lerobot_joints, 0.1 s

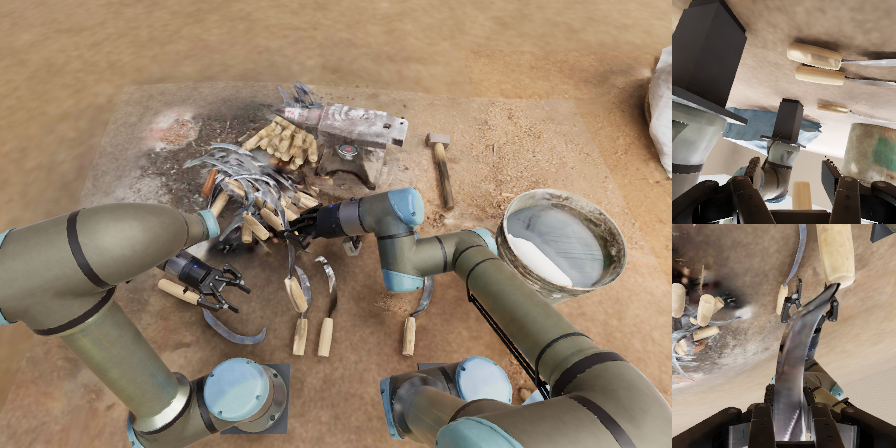R joints 100 -103 136 -152 -37 -35, 327 165 485, 14 84 -52, -91 32 28, 26. L joints 112 -65 121 -79 -130 153, 239 306 261, -42 -86 -29, 91 -36 -21, 58. Camera -87 48 1197, 52 0 -86, -1 -100 0
{"right_j1.pos": 100.4, "right_j2.pos": -103.1, "right_j3.pos": 135.7, "right_j4.pos": -152.4, "right_j5.pos": -36.9, "right_j6.pos": -35.4, "right_grip.pos": 30, "left_j1.pos": 112.0, "left_j2.pos": -64.9, "left_j3.pos": 121.2, "left_j4.pos": -78.7, "left_j5.pos": -129.7, "left_j6.pos": 153.2, "left_grip.pos": 66}

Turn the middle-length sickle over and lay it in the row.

{"right_j1.pos": 100.4, "right_j2.pos": -103.1, "right_j3.pos": 135.7, "right_j4.pos": -152.4, "right_j5.pos": -36.9, "right_j6.pos": -35.4, "right_grip.pos": 0, "left_j1.pos": 112.7, "left_j2.pos": -66.0, "left_j3.pos": 126.1, "left_j4.pos": -93.4, "left_j5.pos": -125.1, "left_j6.pos": 154.5, "left_grip.pos": 66}
